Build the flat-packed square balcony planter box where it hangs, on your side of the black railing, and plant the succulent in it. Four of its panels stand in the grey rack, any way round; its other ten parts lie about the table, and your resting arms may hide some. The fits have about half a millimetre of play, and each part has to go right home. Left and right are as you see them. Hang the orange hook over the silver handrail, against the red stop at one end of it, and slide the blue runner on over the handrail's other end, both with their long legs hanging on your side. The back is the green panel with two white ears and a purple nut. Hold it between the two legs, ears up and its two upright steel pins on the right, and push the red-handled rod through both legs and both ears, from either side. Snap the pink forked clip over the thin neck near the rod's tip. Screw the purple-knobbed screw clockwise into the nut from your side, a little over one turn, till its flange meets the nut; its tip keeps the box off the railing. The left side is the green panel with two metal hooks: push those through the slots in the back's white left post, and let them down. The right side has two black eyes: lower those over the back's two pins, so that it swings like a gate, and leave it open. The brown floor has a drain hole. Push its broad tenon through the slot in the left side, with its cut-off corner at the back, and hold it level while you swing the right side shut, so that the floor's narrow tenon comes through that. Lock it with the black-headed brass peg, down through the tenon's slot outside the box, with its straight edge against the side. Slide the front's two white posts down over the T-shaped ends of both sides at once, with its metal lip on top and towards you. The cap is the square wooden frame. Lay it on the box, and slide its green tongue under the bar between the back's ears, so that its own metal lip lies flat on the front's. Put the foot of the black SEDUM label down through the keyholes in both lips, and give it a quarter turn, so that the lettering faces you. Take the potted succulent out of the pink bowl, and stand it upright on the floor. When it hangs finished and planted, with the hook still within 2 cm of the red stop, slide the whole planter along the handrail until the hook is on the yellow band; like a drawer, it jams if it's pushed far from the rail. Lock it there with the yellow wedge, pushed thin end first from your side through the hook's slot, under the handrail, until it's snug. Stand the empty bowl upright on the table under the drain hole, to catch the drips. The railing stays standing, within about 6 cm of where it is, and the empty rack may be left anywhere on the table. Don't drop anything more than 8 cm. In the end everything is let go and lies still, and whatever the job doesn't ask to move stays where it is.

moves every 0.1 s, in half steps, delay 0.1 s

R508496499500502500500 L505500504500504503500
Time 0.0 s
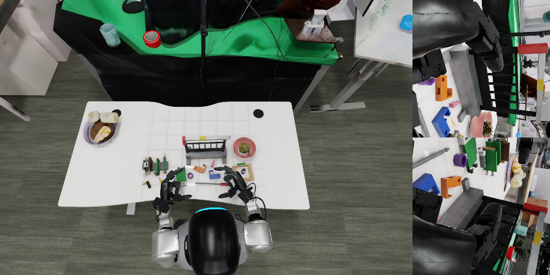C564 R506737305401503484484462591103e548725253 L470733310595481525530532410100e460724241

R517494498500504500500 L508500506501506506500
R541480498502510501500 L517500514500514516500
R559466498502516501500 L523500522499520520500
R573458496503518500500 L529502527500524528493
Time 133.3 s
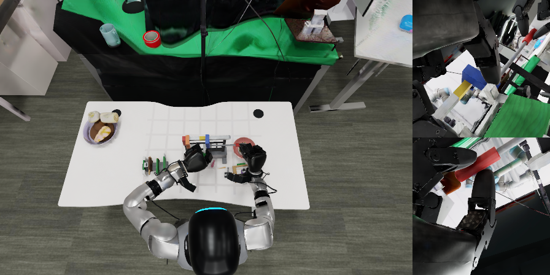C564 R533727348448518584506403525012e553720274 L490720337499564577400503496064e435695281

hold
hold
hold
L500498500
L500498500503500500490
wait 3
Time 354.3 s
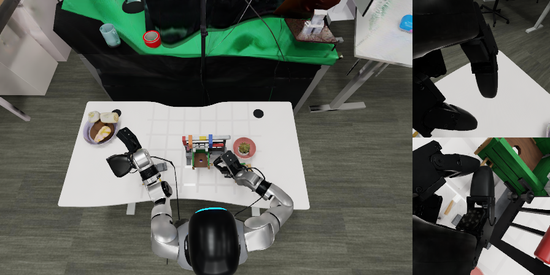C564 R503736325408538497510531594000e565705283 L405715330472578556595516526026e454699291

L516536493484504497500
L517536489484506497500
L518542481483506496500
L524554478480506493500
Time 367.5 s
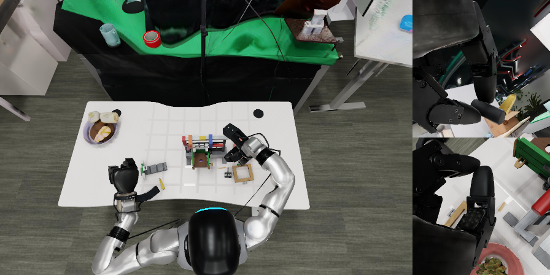C564 R515718327422548460514576563000e558674299 L420693315445557562460547421012e423686236

L498494499
hold
hold
hold
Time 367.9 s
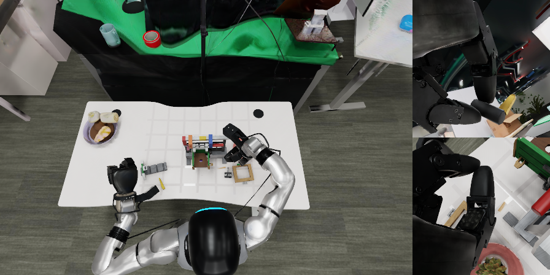C564 R515718327422548460514576563000e558674299 L420692315444555562460547422012e423685236

L528496510495512509492
L556494521489524517492
L550496518490522515492
L554506516487522515492
L560508519486524520492
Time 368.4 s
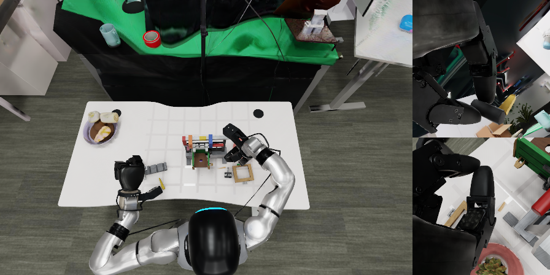C564 R515718327422548460514576563000e558674299 L427690318447553566448540425012e421682239

L577510523484532526492
L580520520483532527492
L580526517481530529492
L580532517480530530492
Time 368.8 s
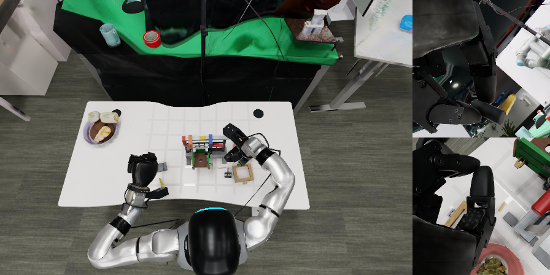C564 R515718327422548460514576563000e558674299 L440690322451549572430527434012e421680245

L579538514478530529492
L581542513478532529492
L553534505483520520492
L553532505485522521492
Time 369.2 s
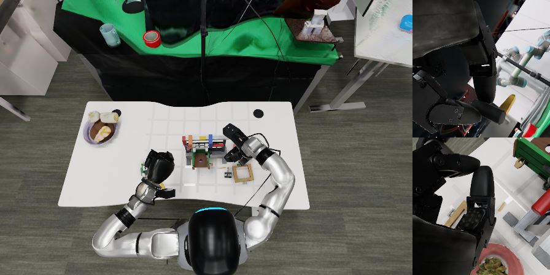C564 R515718327422548460514576563000e558674299 L454693325457547577416509447012e421684253

L562530507485524521492
L553524508489522517492
L551532504486520520492
L559530505488524521492
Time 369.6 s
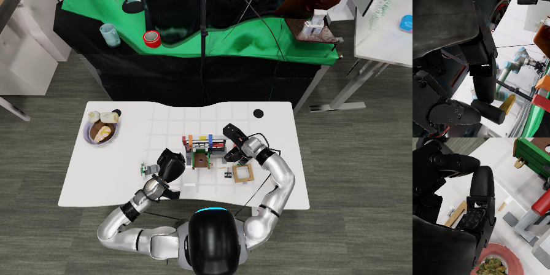C564 R515718327422548460514576563000e558674299 L464696326462547580409497459012e422687259

L556522505492522516492
L556528502489522519492
L564530501489524522492
L560524500492522519492
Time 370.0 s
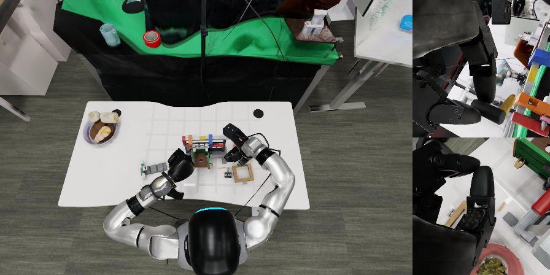C564 R515718327422548460514576563000e558674299 L474699326469546583405486472012e424690266

L558530496490524521492
L565528494490526521492
L558522496492524516492
L558528493492524519492
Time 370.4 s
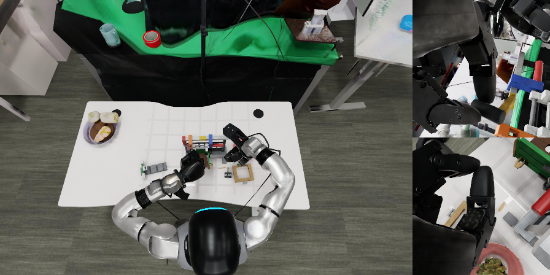C564 R515718327422548460514576563000e558674299 L485703326476546585404475487012e428692274

L563530490492526522492
L557524491495524519492
L556528487495524522492
L563530484494526523492
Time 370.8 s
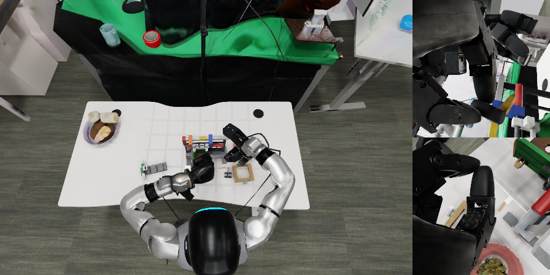C564 R515718327422548460514576563000e558674299 L495707324484547587406465501012e434693281

L554524485495522519492
L550530484495522525492
L556534479495526527492
L567540473497532534492
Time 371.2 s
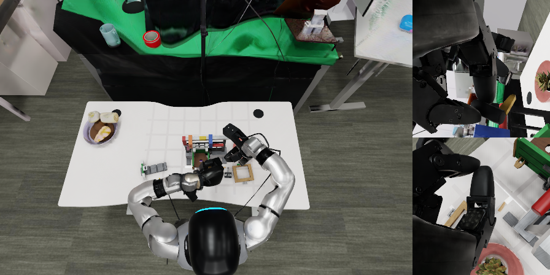C564 R515718327422548460514576563000e558674299 L504711321491547588412455515012e440693287

L559546473498530537492
L547548474499526541492
L542550478501524543492
L528550482504522542492
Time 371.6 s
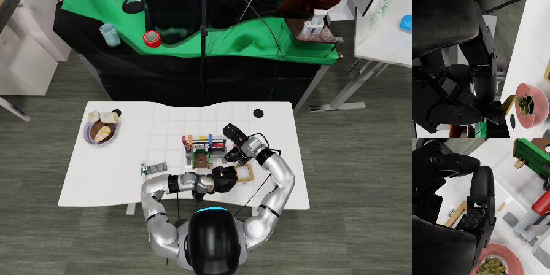C564 R515718327422548460514576563000e558674299 L515718316497547588427439530012e451692293

L522550487507520542492
L509548495510518545492
L504544501514516546492
L494538510518512547492
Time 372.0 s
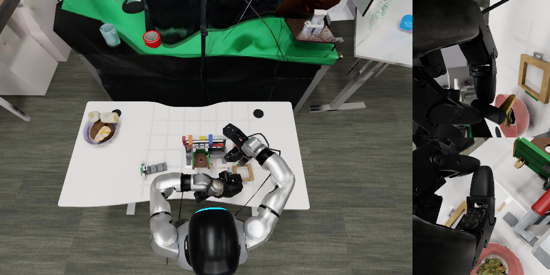C564 R515718327422548460514576563000e558674299 L519726313497543590447423535012e460691296

L489534517521508544492
L481526526524506543492
L477520533527504543492
L474510541529504540492
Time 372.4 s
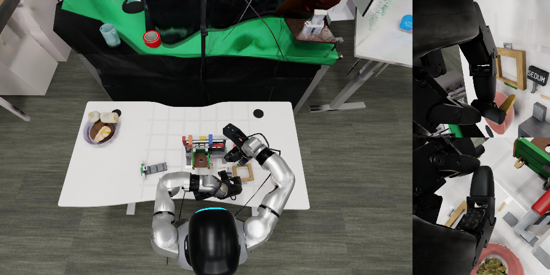C564 R515718327422548460514576563000e558674299 L517733316493531595469409527012e466690297

L474502541529502534492
L479498535522502526492
L485494527519502521492e519472505
L488492524517502517492e516470506
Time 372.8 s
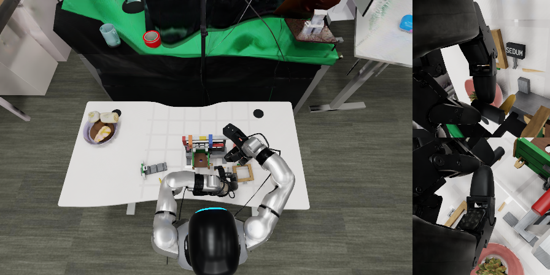C564 R515718327422548460514576563000e558674299 L513734322490516598485402514012e469688297

L489494519513500513492
L490500512508498512492
L490496515509500511492
L492492516511500512492
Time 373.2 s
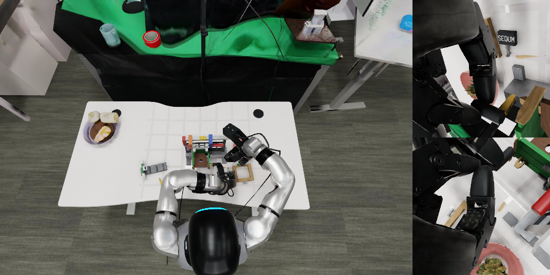C564 R515718327422548460514576563000e558674299 L511734325490509599491401508012e471685298

L490490518511500512492
L493490518511500512492e514478502
L495492512509500508492e512480502
L496496507505500504492
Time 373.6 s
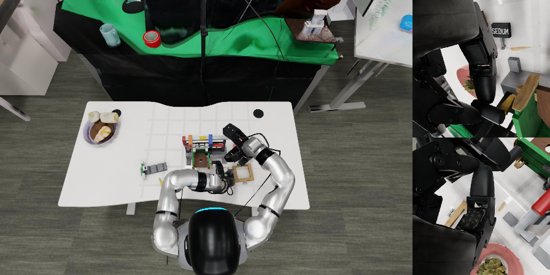C564 R515718327422548460514576563000e558674299 L510733327490504599495400503012e472684298

L495500503
L496498505
L497496503
L497496503
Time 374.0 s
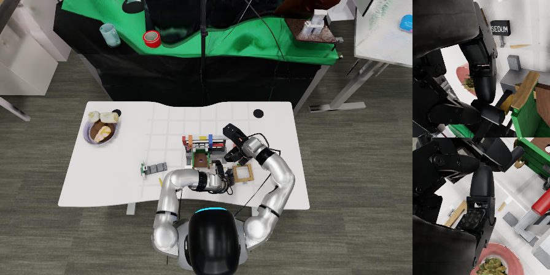C564 R515718327422548460514576563000e558674299 L510733327490503599495400502012e473683298

hold
hold
hold
hold
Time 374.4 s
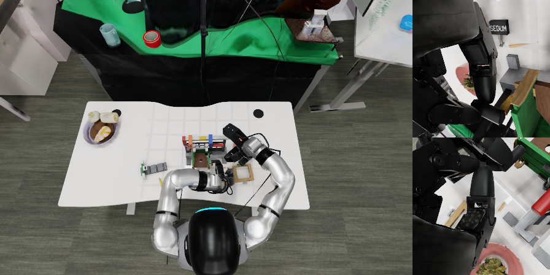C564 R515718327422548460514576563000e558674299 L510733327490502599496400502012e473682298

hold
L497504500
L494506501
L492508501
L490512499
L493508499
L498506499
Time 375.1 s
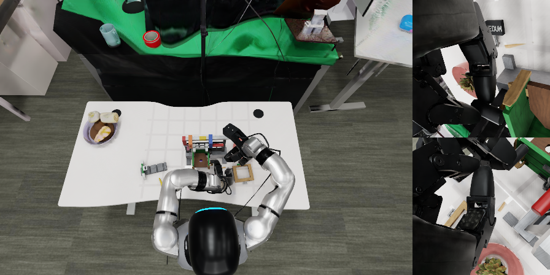C564 R515718327422548460514576563000e558674299 L508734328489502599497400502012e472682298

L500502500
hold
L500504500
L498508499502502501492
L498510499
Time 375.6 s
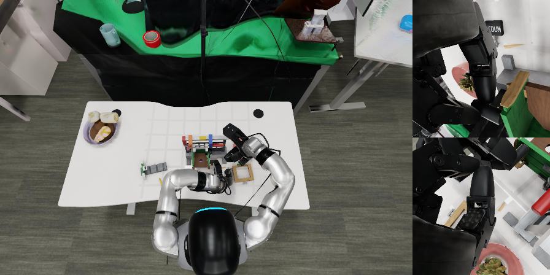C564 R515718327422548460514576563000e558674299 L508734328490502599497400502012e472683298

L500512500
L500512500
L500512500e508494499
L500510500498502499492e508490499
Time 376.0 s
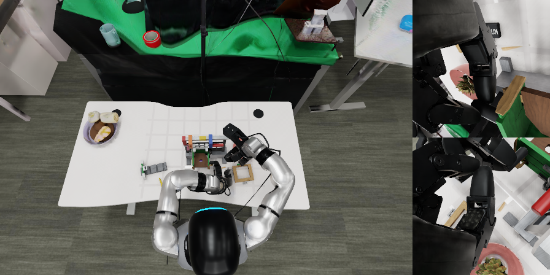C564 R515718327422548460514576563000e558674299 L508736328491501600498400501012e472684298

L498510499
L498508499
L497504500
hold
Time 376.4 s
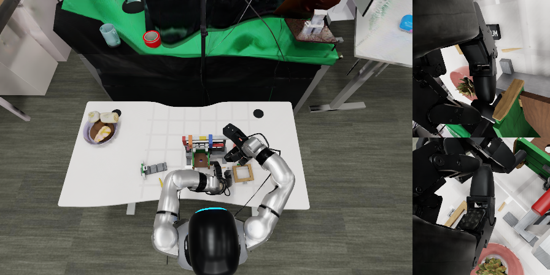C564 R515718327422548460514576563000e558674299 L508737328492501600497400501012e473683298

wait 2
L498508499
L497512500
L499516502
L499516502501500498492
L500514503
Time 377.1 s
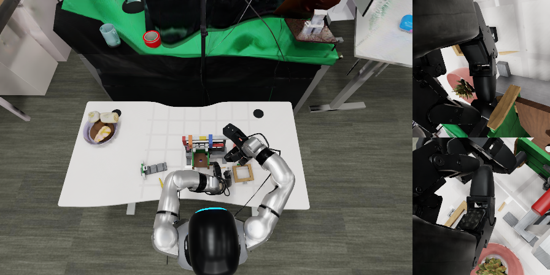C564 R515718327422548460514576563000e558674299 L508739327491503600497400502012e473684298

L500512503e511500499
L499510502e511496499
L496510499
L494504501
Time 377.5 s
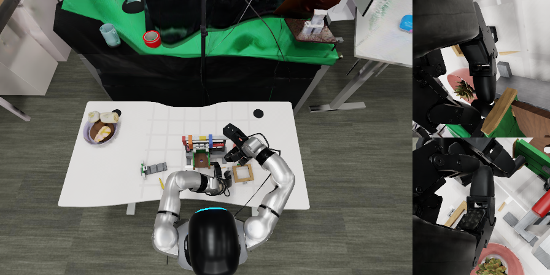C564 R515718327422548460514576563000e558674299 L508740328492500600496400500012e474684298

L494500501
L494500498
L496500499
L496500499
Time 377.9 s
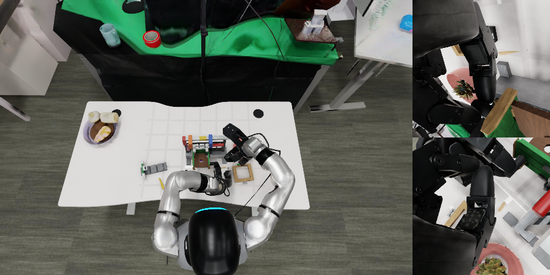C564 R515718327422548460514576563000e558674299 L508741328491501600496400500012e475684298

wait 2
L497500500499500502515
L497500500499500502515
L498500499500500500512
L500500500502500501508
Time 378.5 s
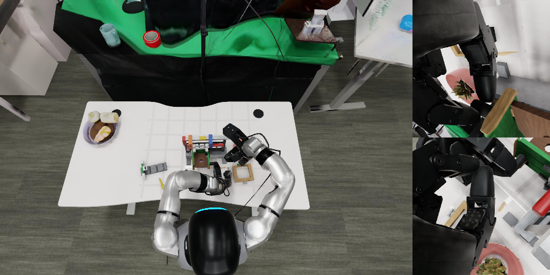C564 R515718327422548460514576563000e558674299 L508741328491501600496400501015e474684298

L500500500502500501506
L502500501500500500505
L500500500500500500505
L500500500500500500505
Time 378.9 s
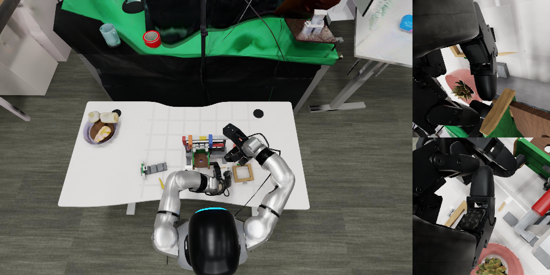C564 R515718327422548460514576563000e558674299 L508741328491501600497400501017e474684298

L502500501500500500505
hold
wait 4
R505496504504500498500 L501500490
R508494506510502498500 L501500480
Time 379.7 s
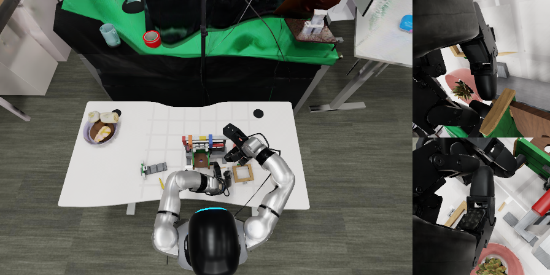C564 R515718327422548460514576564000e558674299 L508741328491501600497400501018e474684298

R516486516519502493500 L505494463501500498500
R518478523528502492500 L510492451501500496500
R525472526534504487500 L518474450503502484511
R528466532540504486500 L524458455506504477511
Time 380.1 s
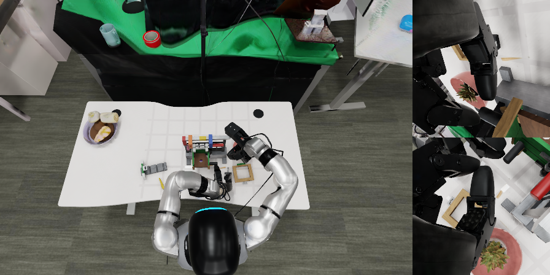C564 R518717330424557468520567572000e561672298 L509739322491499600495400499018e474684298

R527460530540504486500 L529438462507506467517
R522460529539504488500 L531426466510506464515
R516470521530502492500 L523440475506504471512
R513466522530502492500 L520438473501508467516
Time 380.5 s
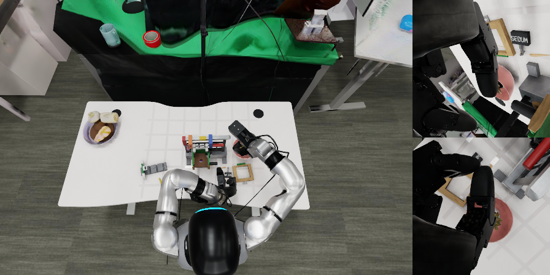C564 R523712335429569484527547584000e564670294 L512729317493495600479402494028e471681299

R518456525536504488500 L516428472501510462514
R519446527542506488500 L508424468493516458518
R516444524544504488500 L510432464486524460515
R505440522545502490500 L497452466478530471517
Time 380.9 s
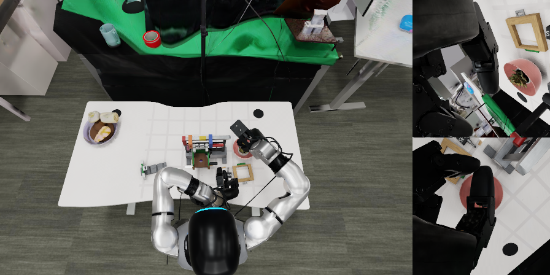C564 R527705339434575501532527591000e567668292 L513719313497498600461408497039e464676299

R498436522546500492500 L491470467473534480514
R474438515545492496500 L476492475466530490516
R455440507543486499500 L469504482464526496513
R434460495530478504500 L462510492466516500514
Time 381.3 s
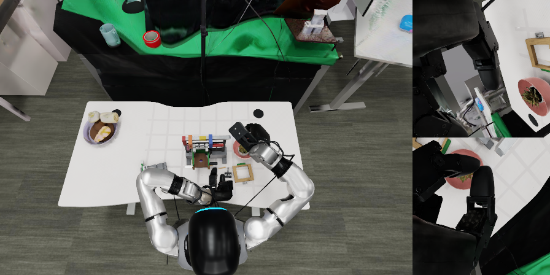C564 R525697341438576519531501595000e568666290 L508714309512516598454414520050e451671296

R422478484516474508500 L459512499469510503511
R422492481508474509500 L459514502472506505509
R425504474499474510500e482520524 L449512512472498505510
R428512471495472509500e481524523 L443510518472492505509
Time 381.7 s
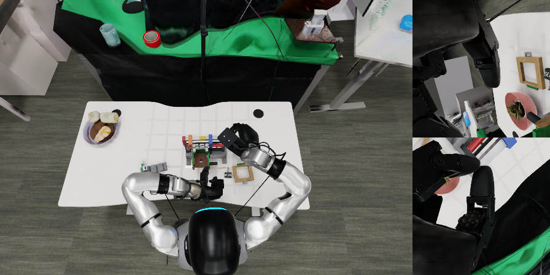C564 R513693338432572516516493598000e566667292 L500716310517534593457418538057e442667291

R435514472492474509500 L442508519475488505508
R442516467492474506500 L440504522476482501509
R443524463488474508500 L434498529478478498509
R447524464488476508500 L439494530481478497508
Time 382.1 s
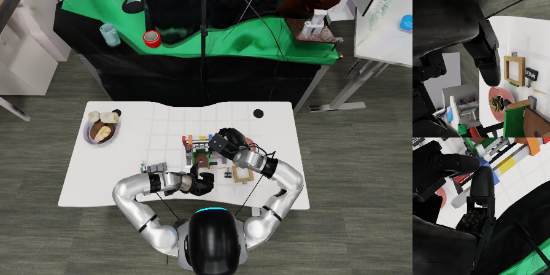C564 R502696332428569501500499600000e563670296 L490716314508547588455423546061e436665286

R451528459486476507500 L440490531485476496509
R453534453483474504500 L438486534487472494508
R459534455483476504500 L442484532490472494507
R464536452483478504500 L442480532491472492508
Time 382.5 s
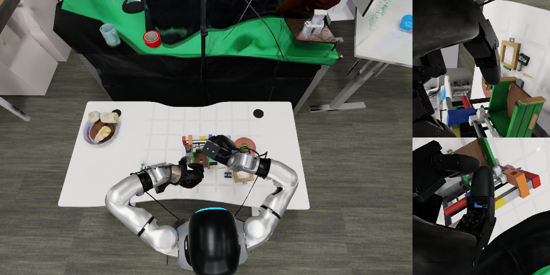C564 R494701324426566483485508598000e560673298 L479714319496555584446428544065e433663281

R470542446482478503500 L442478532492470491507
R472540446482478503500 L443478531495472491506
R487548447485482503500 L447476529498472490507
R500556450487486503500 L446472530501472490507
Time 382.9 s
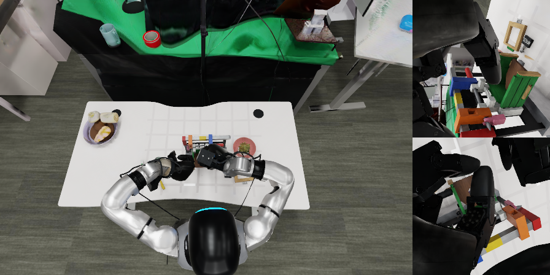C564 R490707315428562467473519594000e559676299 L470711325485558580437432538067e431662278

R506560445489488501500 L446470530503472490506
R521556468502500501500 L440466531505468488507
R535556490513514500500e533546470 L436462533506466487507
R533540504516516500500 L450466526505472488506
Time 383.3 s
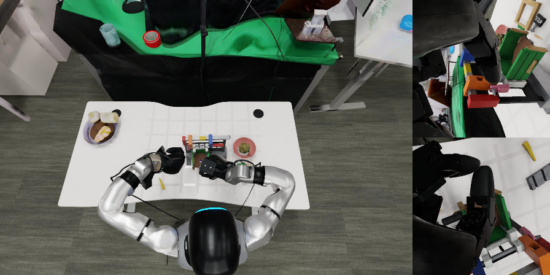C564 R492718308429560462470524592000e562683297 L460707330474559577428435525069e429662275

R523522514522518502500 L448464525507472488507
R518510528526524503500 L443460525510468488506
R515510523520520504500 L450464523509472489506
R511506527519522505500 L450462523510472488507
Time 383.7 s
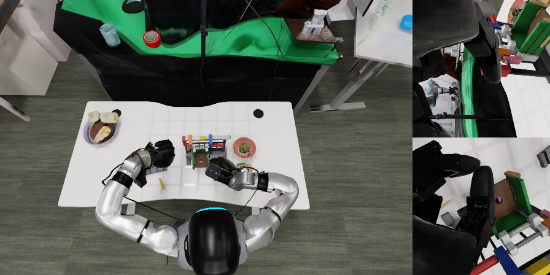C564 R497723311425563478483513598000e565688293 L450702334464558573421439510071e428661273

R510504532520526507500 L442460522512468486507
R508504525516522506500 L452464517512474489506
R505502528515526510500 L449462517512472489507
R506500534517530511500 L441458518513468487506
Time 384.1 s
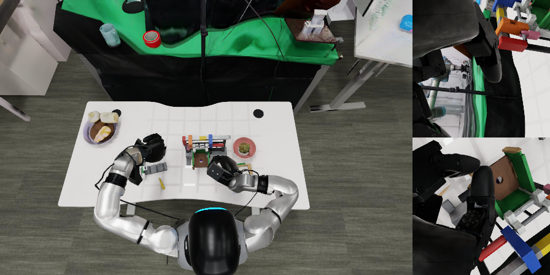C564 R498724316422562495496503600000e566691292 L442698338456557569418443494073e427661271

R503500528512524510500 L452464514512474489506
R504498529511526512500 L447464510512472489506
R504502532510532513500 L440462510513468487506
R502502523507526511500 L450468507512472489506
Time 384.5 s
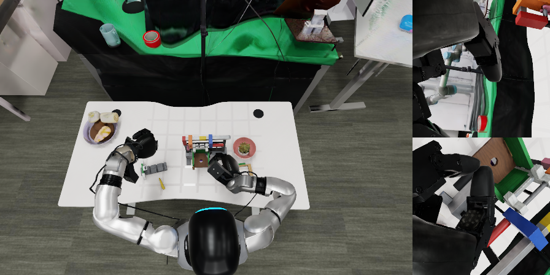C564 R498725322419557512512496599000e565695291 L433693340447556564418448478074e427661270

R504504524504528511500 L449466505513472487507
R505508525503534513500 L442464504515468489506
R502516523499540517500e473556485 L425460502517460486507
R505520522497542516500e469558482 L422462500517458486507
